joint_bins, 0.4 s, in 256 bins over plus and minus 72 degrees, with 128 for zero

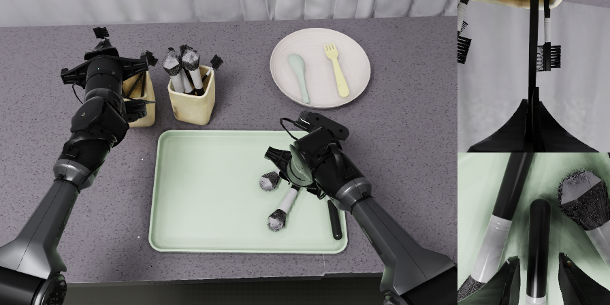R joints 26 109 -92 -7 64 58, 395 -130 33, 25 -2 -97, -47 -88 -10, 30. L joints -15 109 -98 60 26 112, 577 233 199, 94 16 -31, -17 98 -3, 4. Camera 8 -2 857, 47 1 -88, 1 -100 -1

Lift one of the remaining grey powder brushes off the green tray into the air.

128 128 129 128 126 128 74 128 132 134 137 126 118 0
